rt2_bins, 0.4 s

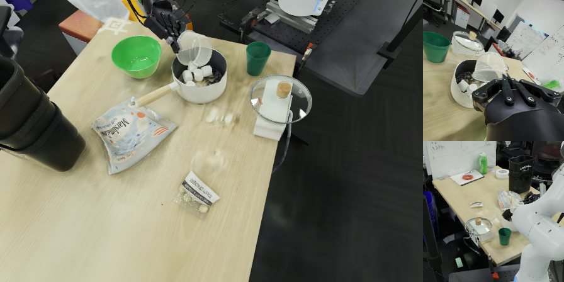R 537 -96 147, 39 86 -33, 82 -16 55, 5. Camera 867 304 577, -35 -30 -88, -64 77 -1

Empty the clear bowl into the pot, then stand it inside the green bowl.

0 125 126 139 77 100 142 255
